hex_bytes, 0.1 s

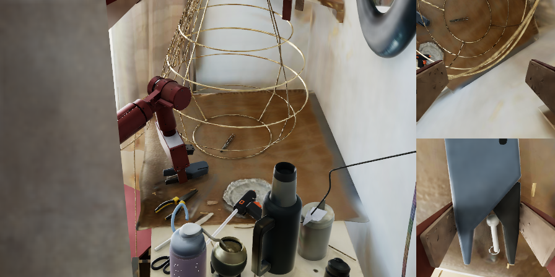R -79 1054 1365, 16 99 6, 33 0 -94, 52. L 232 680 1605, -2 100 -1, 52 2 86, 74. Camera 1084, 0 57 82, 100 0 0

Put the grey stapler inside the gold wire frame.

80A8027C5800800800D79800800800800800800000
